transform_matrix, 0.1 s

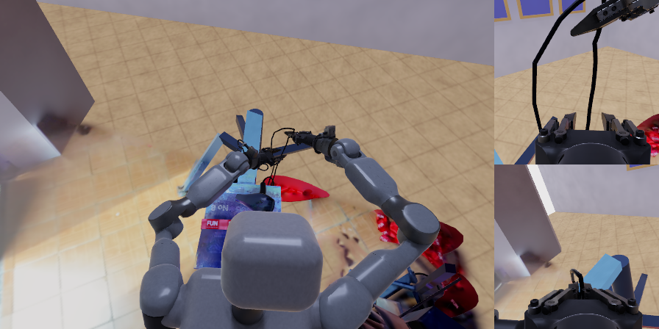R 740 -133 203, 61 67 -42, 60 -74 -30, 5. L 717 -128 83, 57 -71 -41, -78 -63 0, 41. Camera -108 -5 1193, 56 3 -83, 5 -100 0
right matrix: 0.517 0.598 0.612 0.740 0.067 -0.742 0.667 -0.133 0.853 -0.304 -0.424 0.203; gripper: 0.005
left matrix: 0.263 -0.776 0.573 0.717 -0.320 -0.631 -0.707 -0.128 0.910 0.002 -0.415 0.083; gripper: 0.041

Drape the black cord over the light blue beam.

right gripper: 0.000
left matrix: 0.264 -0.775 0.575 0.723 -0.329 -0.632 -0.702 -0.132 0.907 -0.004 -0.421 0.077; gripper: 0.034
